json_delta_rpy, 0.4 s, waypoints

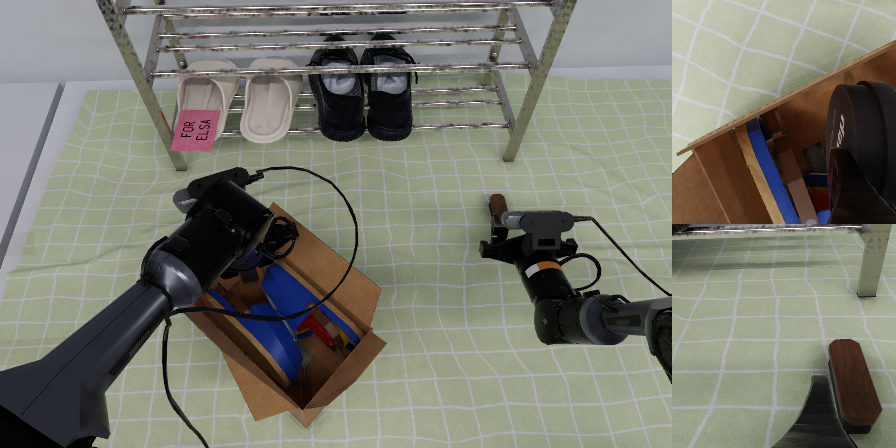R 458 -257 71, 93 0 -37, 0 -100 0, 55. L 354 167 153, 31 11 -95, 34 -94 0, 23. Camera 6 50 777, 54 -2 -84, -3 -100 0

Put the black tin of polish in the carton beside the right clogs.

{"right": {"grip": 0.54}, "left": {"position": {"x": 1.5, "y": 0.2, "z": -42.8}, "rotation": {"roll": 0.3, "pitch": 2.4, "yaw": 0.5}, "grip": 0.00}}
